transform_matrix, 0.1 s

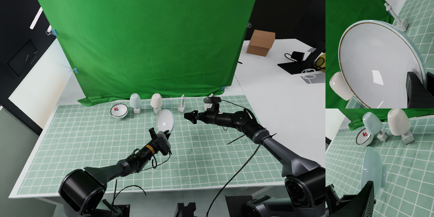R 368 -78 244, 53 66 -53, 40 -75 -53, 99. L 323 52 162, 76 -60 -27, -60 -46 -66, 11. Camera -84 70 855, 64 0 -77, -3 -100 -2
right matrix: 0.746 0.400 0.533 0.368 -0.071 -0.748 0.660 -0.078 0.663 -0.530 -0.529 0.244; gripper: 0.099
left matrix: -0.269 -0.596 0.756 0.323 -0.660 -0.458 -0.596 0.052 0.702 -0.659 -0.270 0.162; gripper: 0.011

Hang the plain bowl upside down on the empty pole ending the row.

right matrix: 0.752 0.483 0.449 0.346 -0.032 -0.653 0.757 -0.054 0.658 -0.584 -0.475 0.265; gripper: 0.100
left matrix: -0.361 -0.570 0.738 0.311 -0.508 -0.544 -0.668 0.034 0.782 -0.616 -0.093 0.206; gripper: 0.003
